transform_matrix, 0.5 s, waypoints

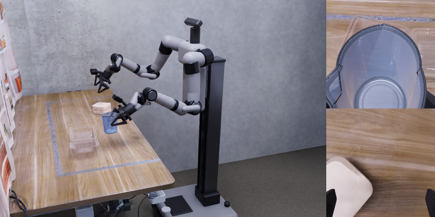R 581 -286 151, 56 -19 -81, 8 -96 28, 89. L 608 280 134, 87 7 -48, 7 -100 -1, 61. Base. Camera 903 1877 791, -32 -88 -34, -94 34 0
right matrix: 0.824 0.081 0.561 0.581 0.221 -0.957 -0.187 -0.286 0.522 0.279 -0.806 0.151; gripper: 0.089
left matrix: 0.480 0.074 0.874 0.608 0.029 -0.997 0.069 0.280 0.877 -0.008 -0.481 0.134; gripper: 0.061
base: 0.000 0.000 0.000

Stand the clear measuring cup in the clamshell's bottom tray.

right matrix: 0.824 0.082 0.561 0.580 0.222 -0.957 -0.186 -0.286 0.522 0.278 -0.806 0.151
left matrix: 0.467 0.071 0.882 0.727 0.034 -0.997 0.063 0.302 0.884 0.001 -0.468 0.121; gripper: 0.058
